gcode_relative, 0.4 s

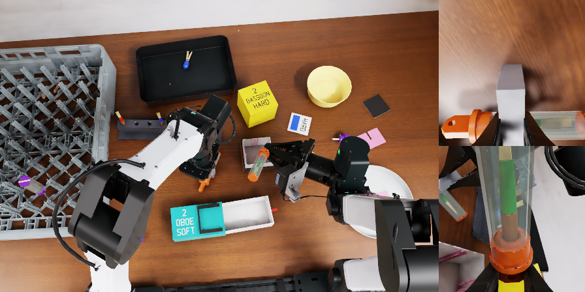R 305 -118 126, 51 84 -18, 50 -12 86, 20. L 307 42 40, 0 0 -100, 89 -45 0, 16. Camera 21 11 915, 36 -2 -93, -8 -100 -1

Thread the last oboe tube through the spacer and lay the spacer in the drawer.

T1 G91 G1 X0.0 Y0.0 Z0.0 A0.0 B0.0 C0.0 S15.9
T2 G91 G1 X3.9 Y-5.0 Z33.8 A-1.1 B-2.0 C-1.3 S0.0
